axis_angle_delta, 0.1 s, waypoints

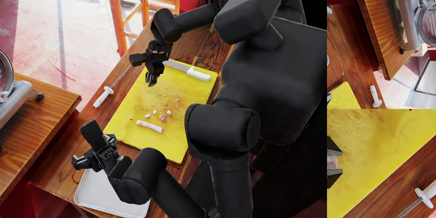R 445 -131 67, 14 23 -96, 86 -50 1, 21. L 364 327 234, 79 -21 -57, -28 -96 -3, 107. Camera -48 545 993, 31 -50 -81, -85 -53 1

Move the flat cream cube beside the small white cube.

right position: -1.0 2.0 0.0; rotation: 0.76 0.53 0.37 0.8; gripper: 2.0
